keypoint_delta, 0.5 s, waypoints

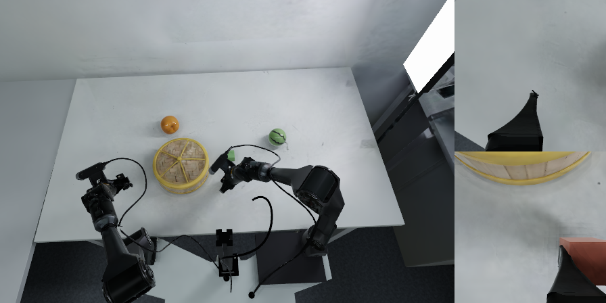R -12 1010 403, -27 94 20, 60 0 80, 28. L -419 902 338, -26 85 46, 87 0 49, 75. Camera 1053, -1 89 46, 100 1 0

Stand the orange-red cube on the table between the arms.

R500519494514500521480501477 L500500500504500502496500498
